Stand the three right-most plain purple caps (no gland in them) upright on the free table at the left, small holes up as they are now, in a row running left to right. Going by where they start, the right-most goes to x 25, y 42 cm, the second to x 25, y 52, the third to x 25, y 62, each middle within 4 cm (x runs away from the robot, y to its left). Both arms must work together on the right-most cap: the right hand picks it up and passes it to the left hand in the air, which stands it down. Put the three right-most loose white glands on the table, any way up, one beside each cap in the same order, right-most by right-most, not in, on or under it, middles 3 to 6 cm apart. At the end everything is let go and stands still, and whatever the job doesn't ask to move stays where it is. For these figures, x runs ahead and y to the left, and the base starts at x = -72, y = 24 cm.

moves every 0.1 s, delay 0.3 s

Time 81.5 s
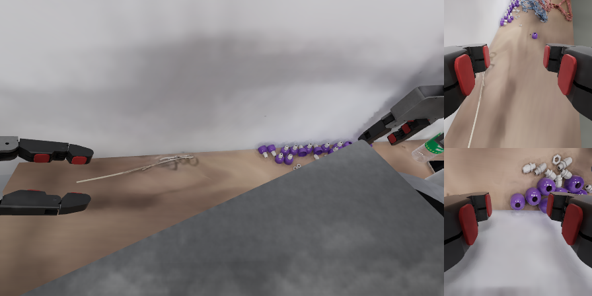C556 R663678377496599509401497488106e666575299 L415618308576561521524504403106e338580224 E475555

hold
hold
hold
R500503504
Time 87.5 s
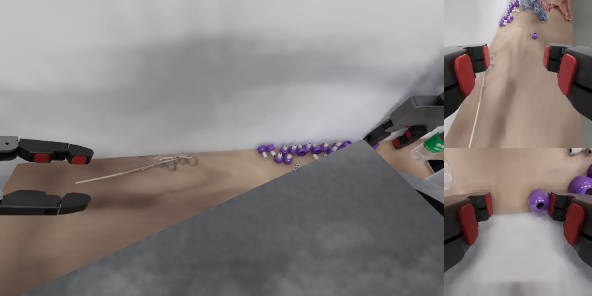C556 R673691382500599511400500502106e664578302 L415618309576561521524504403106e338580224 E475555

R500502499 B500500505
R500502499 B500500506
R500502499 B500500507
R500502499 B500500508
R500502499 B500500508
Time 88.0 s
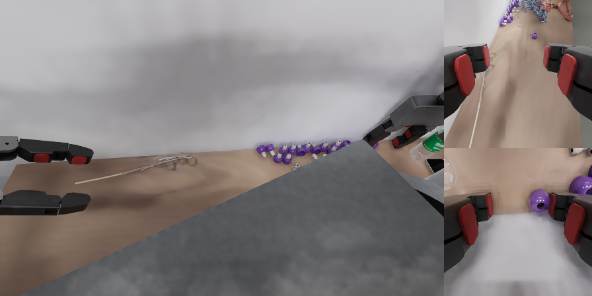C556 R673691383500599512400500502106e664578302 L415618309576561521524504403106e338580224 E475555

B500500508
R499502499 B500500508
R499502499 B500500508
R500502499 B500500509
R500501499 B500500509
R500501498 B500500510
R500502498 B500500511
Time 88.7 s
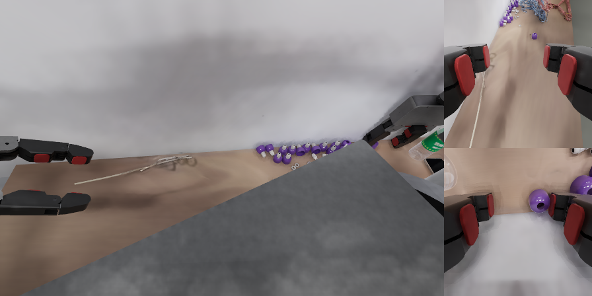C556 R673691384500599512400500502106e664579302 L415618309576561521524504403106e338580224 E475555

R500502498 B500500511
R500501498 B500500512
R500499498 B500500512
R500497498 B500500512
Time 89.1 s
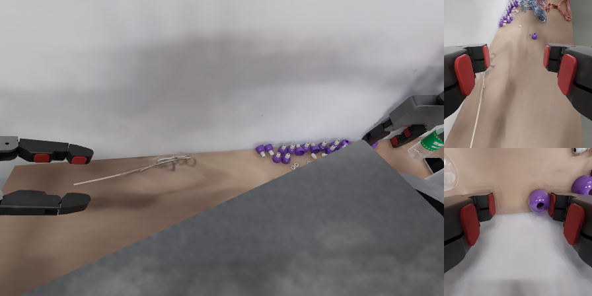C556 R673691384500599512400500501106e664578303 L415618308576561521524504403106e338580224 E475555

R500496498 B500500512
R500496497 B500500512
R500497499 B500500510
B500500507
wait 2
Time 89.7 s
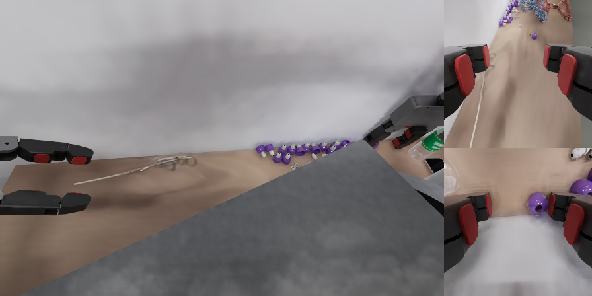C556 R672691382500599510400500501106e664578303 L415618308576561522525504403106e338580223 E475555

hold
hold
hold
R500500500500500500495
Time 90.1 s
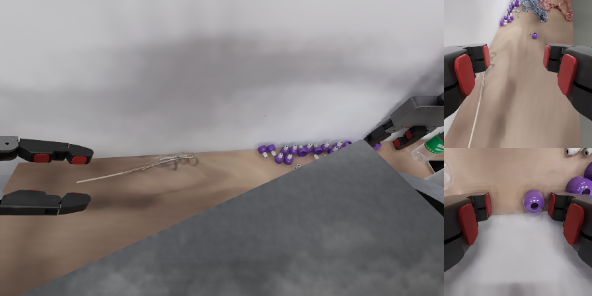C556 R673691382500599510400500502106e664578302 L415618308576561521524504403106e338580224 E475555

R500501501500500500495
R500501500500500500489
R500501500500500500489
R500502500500500500489
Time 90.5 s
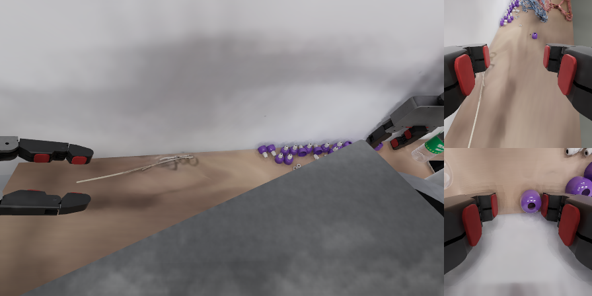C556 R672691382500599510400500501106e664578302 L415618308576561521524504403106e338580224 E475555

R500502500500500500489
R500502500500500500489
R500503501500500500489
R500503500500500500489
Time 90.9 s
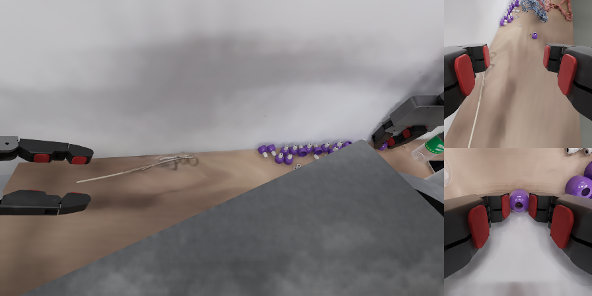C556 R673691382500599510400500501075e664578303 L415618308576561521524504403106e338580224 E475555

R500502500500500500489
R500501501500500500491
R500502500500500500494
R500502500500501500496
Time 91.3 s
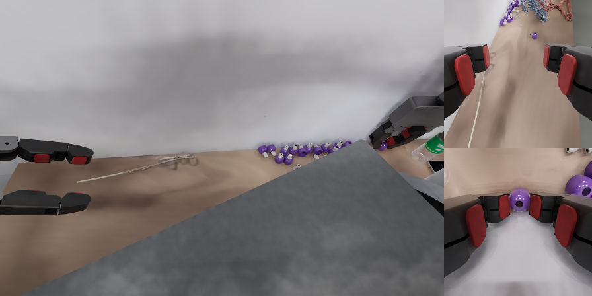C556 R672692382500599511400499501028e664579303 L415618308576561521524504403106e338580224 E475555

hold
R500496501
R500491501500500500505
R500488500
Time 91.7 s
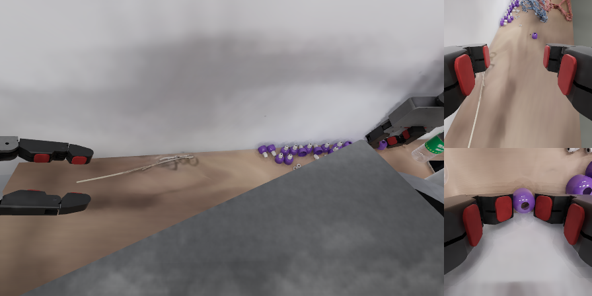C556 R672692382500599511400499502008e664579303 L415618308576561521524504403106e338580224 E475555

R500487500
R500487500
R500487500
R500490499
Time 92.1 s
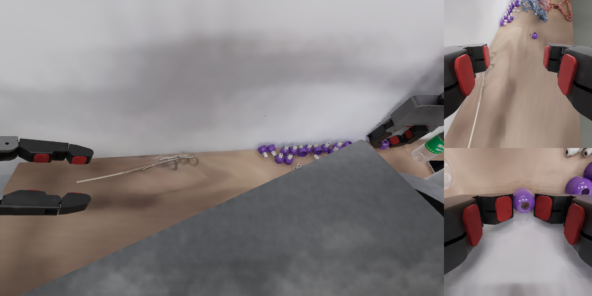C556 R673689382500600510400500502008e664577303 L415618308576561521524504403106e338580224 E475555

R500492498
R500493498
R500494497
R500496498
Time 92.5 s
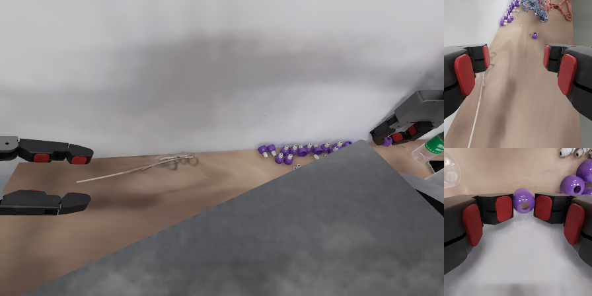C556 R673684381500600510400500502008e665575302 L415618308576561521524504403106e338580224 E475555

hold
hold
hold
hold
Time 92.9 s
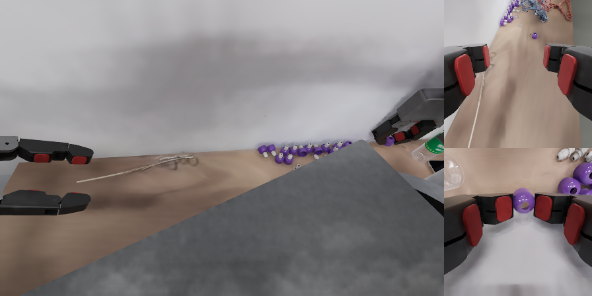C556 R673683381500600510400500502008e666574301 L415618308576561521524504403106e338580224 E475555

R490498499500498502500e500500500
R461491496499492507500e500501499
R426480490499484513500e501501499
R398467479499475517500e501501496
R384453463500468519500e502501495
R384443442500462520500e502501494
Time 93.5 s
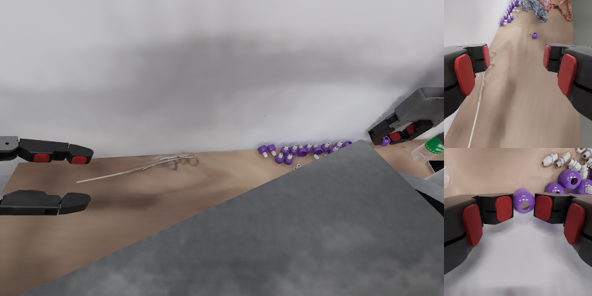C556 R657678378489599508401490491008e666574301 L415618308576561521524504403106e338580224 E475555

R397438423501457518500e502501495
R420439409502454515500e502502495
R447447403503454511500e501502496
R472460406504457507500e501502496
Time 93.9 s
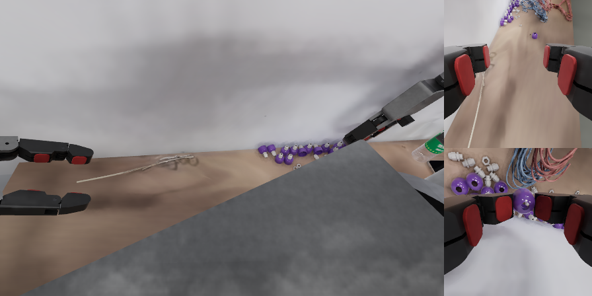C556 R610656357461592495426465443008e666574299 L415618308576561521524504403106e338580224 E475555

R491472419504462504500e501502497
R502483440503471502500e501501498
R505491465502483501500e500500499
R503497487501494500500e500500499
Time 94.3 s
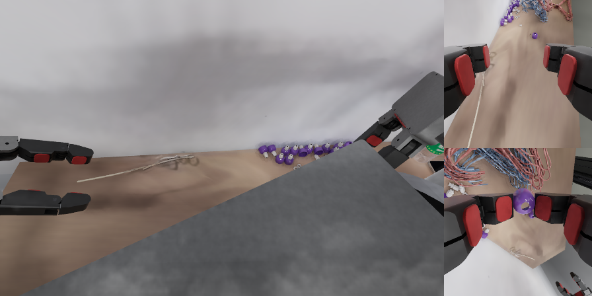C556 R595638319460588473478463410008e667575297 L415618308576561521524504403106e338580224 E475555

R501500497
R500500500
hold
hold
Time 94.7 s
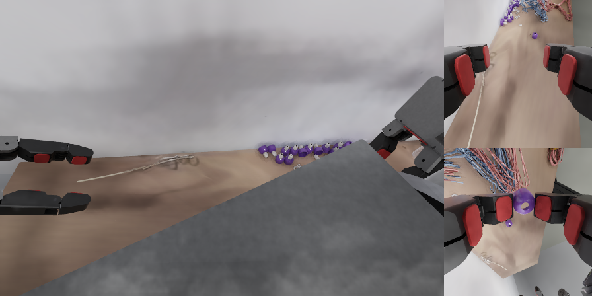C556 R596635310464588469492464407008e667576297 L415618308576561521524504403106e338580224 E475555

R499501500e500500501
R495504500498500501500e498504502
R491509499497500502500e496510504
R485514498497499503500e493517505
R480518497496499503500e490522508
R475521497496498504500e487526511
R469523496495497504500e483529513
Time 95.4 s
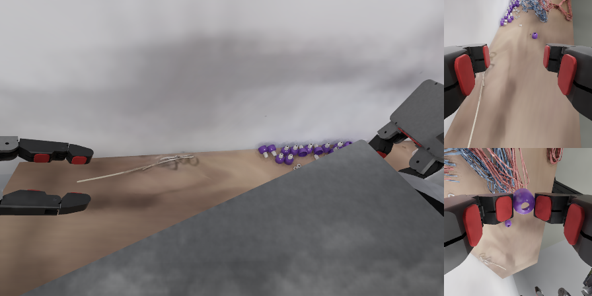C556 R593639309462586466494461408008e665580299 L415618308576561521524504403106e338580224 E475555

R464525494495495504500e479531517
R460526493496493504500e474533520
R456527492496492504500e469533522
R452527491497490504500e464532525
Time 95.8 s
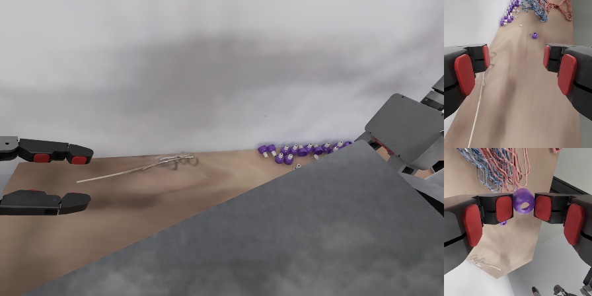C556 R581648307460582459500455411008e658591304 L415618308576561521524504403106e338580224 E475555

R449526489498488503500e459529528
R447525489500486502500e453526531
R447524488502484502500e448522532
R448522488504482501500e445516532
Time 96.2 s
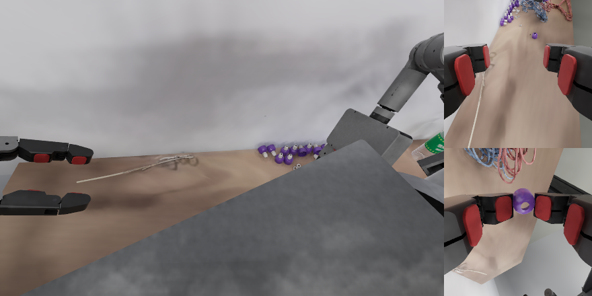C556 R562660303462577449515451414008e644603314 L415618308576561521524504403106e338580224 E475555

R450521489507481501500e441510532
R452520491509481500500e440505530
R456519494511480500500e438499528
R459518497514480500500e438493525
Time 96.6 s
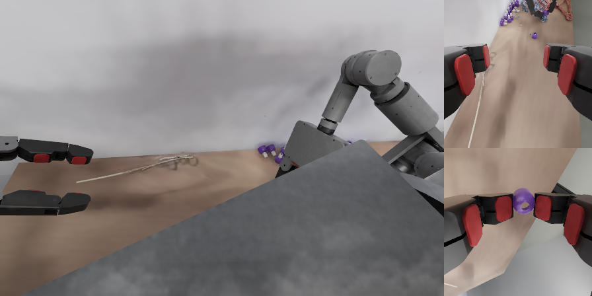C556 R541669298475580445537456418008e622610327 L415618308576561521524504403106e338580224 E475555

R462517500515480500500e439488521
R465515504516480500500e440484518
R468514508517481500500e443481513
R470512512517483500500e447479509
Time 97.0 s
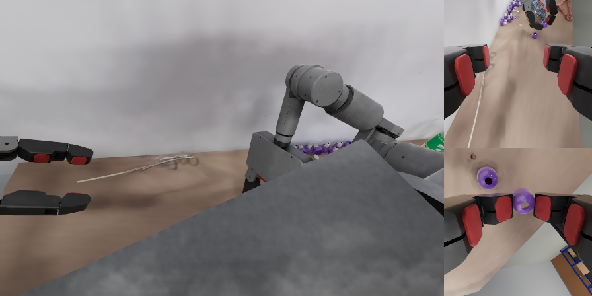C556 R524677296490589456559470425008e597608337 L415618308576561521524504403106e338580224 E475555

R473510514517484500500e452478506
R476507515516485500500e457478503
R479505515515487500500e463480500
R481503514513489501500e470483499
